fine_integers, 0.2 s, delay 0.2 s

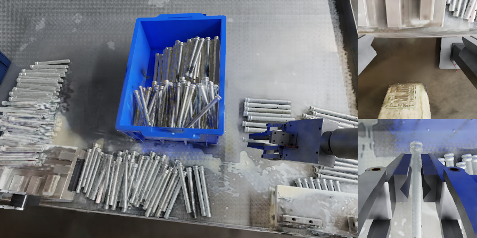R 521 -56 58, 22 48 -85, 97 -11 19, 10. L 318 467 147, 2 -1 -100, -1 -100 1, 82. Camera 338 45 650, 36 16 -92, 12 -98 -12
52136,-5563,5774,-20691,-19406,-7556,1004,31812,46741,14683,31271,-227,345,8180

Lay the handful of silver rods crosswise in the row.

54814,-6510,3016,-19454,-20524,-7417,0,31955,46849,14826,31278,-203,347,8180
